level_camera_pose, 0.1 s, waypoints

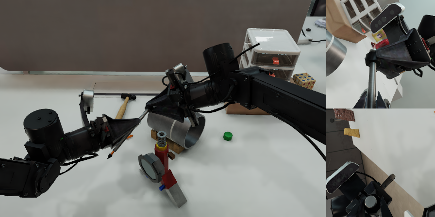R -24 391 483, -91 39 12, 40 92 1, 18. L -66 405 442, 86 -1 50, 25 -87 -43, 10. Camera 606, 0 63 77, 100 0 0
R494598371409539512540592501018 L483601360586499550525413457010

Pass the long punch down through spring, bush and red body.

R494598371409539511539592502000 L483601360587499549524413457018
